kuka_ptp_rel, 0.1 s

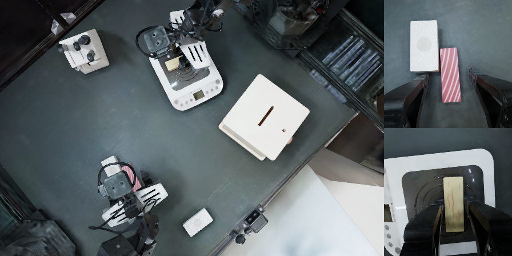R joints -21 -4 47 1 22 1, 117 -149 46, 15 37 -92, 93 -37 0, 24. L joints -29 15 38 46 57 -136, -21 160 13, 61 -17 -78, -28 -96 -1, 56. Camera -103 15 717, 10 -9 -99, -70 -71 0

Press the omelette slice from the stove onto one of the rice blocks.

R: PTP_REL {A1 0.32, A2 -1.47, A3 -0.82, A4 0.01, A5 2.62, A6 0.14}
R: GRIP(0.0)
L: PTP_REL {A1 -0.56, A2 0.48, A3 -0.12, A4 -0.16, A5 -0.04, A6 -0.76}
L: GRIP(52.1)
